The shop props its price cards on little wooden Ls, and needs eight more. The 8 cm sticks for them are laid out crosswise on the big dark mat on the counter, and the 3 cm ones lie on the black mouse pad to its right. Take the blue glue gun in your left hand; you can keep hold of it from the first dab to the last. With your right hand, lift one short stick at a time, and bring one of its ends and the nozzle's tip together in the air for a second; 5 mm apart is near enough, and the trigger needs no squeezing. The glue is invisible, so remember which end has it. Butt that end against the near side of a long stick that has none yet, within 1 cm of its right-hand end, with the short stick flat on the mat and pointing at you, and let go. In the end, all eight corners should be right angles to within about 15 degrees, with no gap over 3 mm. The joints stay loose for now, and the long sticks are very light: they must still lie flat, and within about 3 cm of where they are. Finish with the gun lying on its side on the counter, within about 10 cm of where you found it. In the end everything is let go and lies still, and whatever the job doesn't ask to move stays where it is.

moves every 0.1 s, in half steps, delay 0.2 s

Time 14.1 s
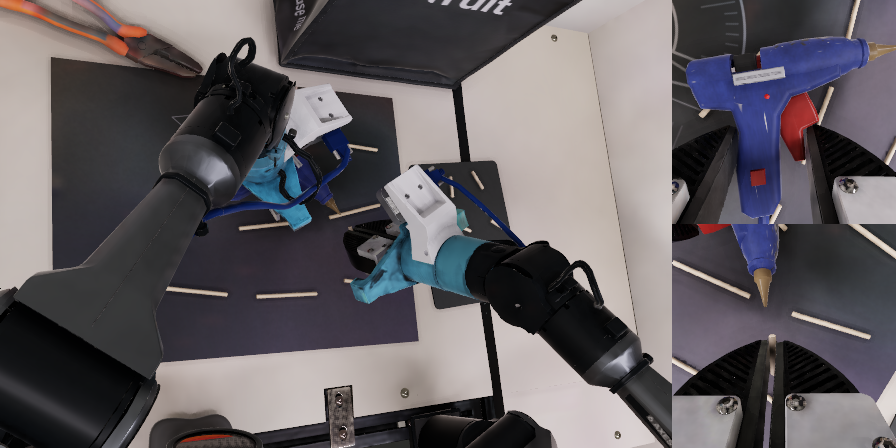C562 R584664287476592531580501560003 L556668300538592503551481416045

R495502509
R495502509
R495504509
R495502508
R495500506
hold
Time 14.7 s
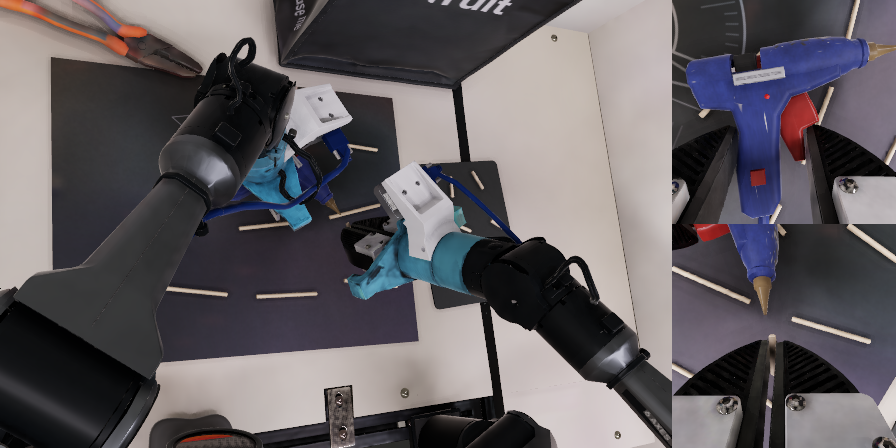C562 R583664288476592531581501559003 L556668300538592503551481416045

hold
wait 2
R498500502
R494498503
R489498505
R487496507
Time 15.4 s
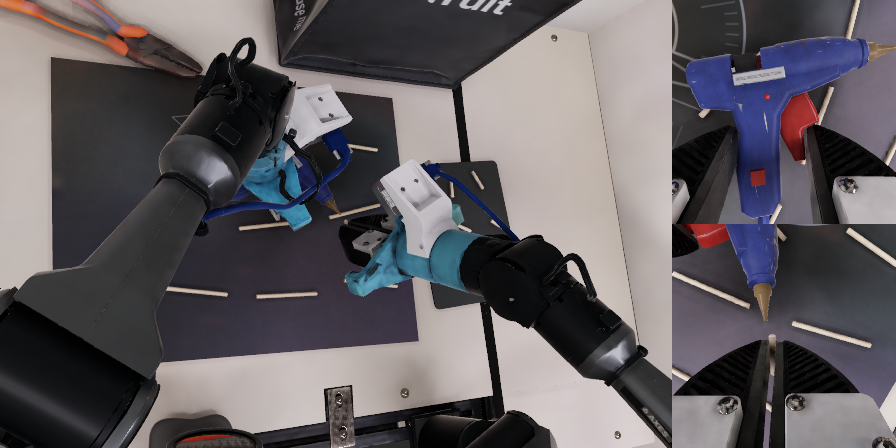C562 R582664289476592532581501559003 L556668300538592502551481416045

R492498503
hold
hold
hold
hold
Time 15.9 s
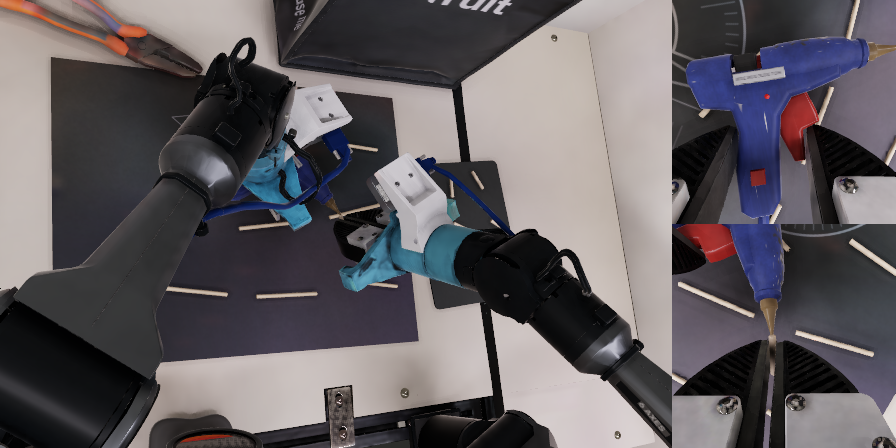C562 R580663290476591532581501559003 L556668300538592502551481416045

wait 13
R519500490498504500498
R538502480494508499498
R550508469486520496498
R553512460481530494498
R549516455477538493498
R549518455477540493498
R549518453475540493498
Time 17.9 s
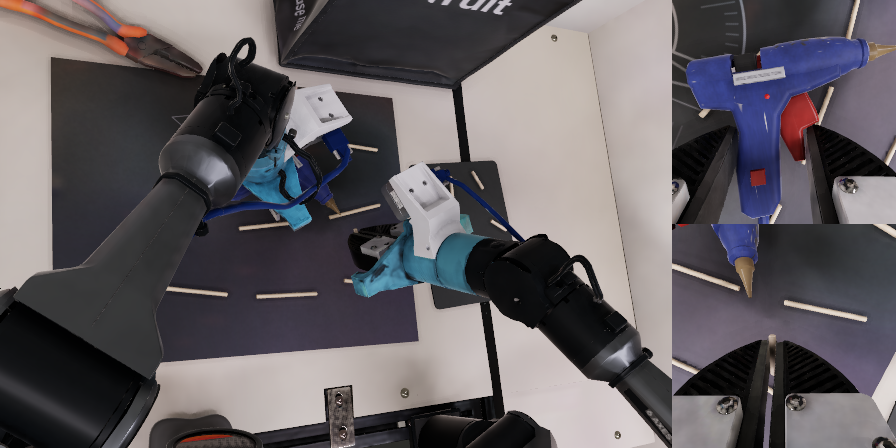C562 R588665285483595526588503548003 L556668300538592502551481416045

R549518453475540493498
R547520453475542491498
R547520453475542491498
R548522451475542491498
R550522449473540491498
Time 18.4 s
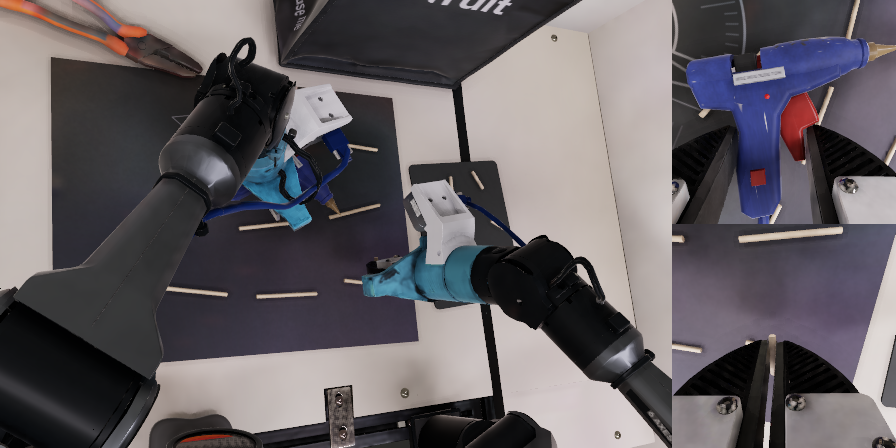C562 R596668277493599513598504521003 L556668300538592502551481416045

R545528453477532493498
R539532458481524494498
R530532463486518496498
R521526470488514497498
R512524479492510499498
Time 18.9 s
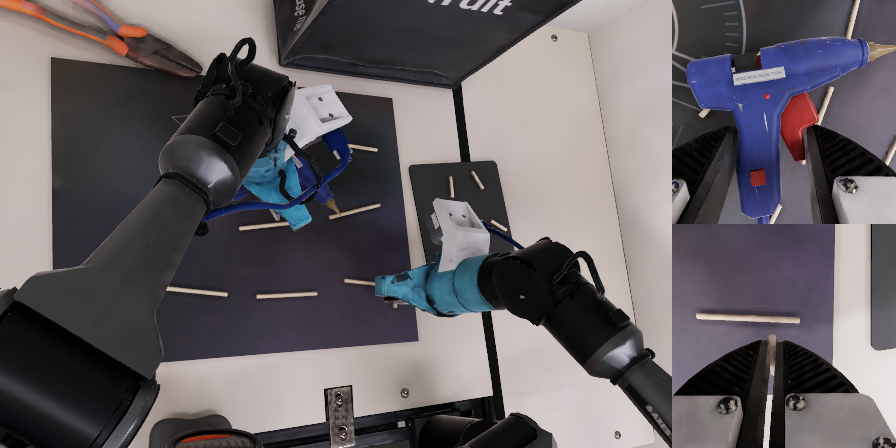C562 R604672270499600501600501501003 L556668300538592502551481416045

R505524489496506500498
R503526492
R503526494
R503524494
R503522494
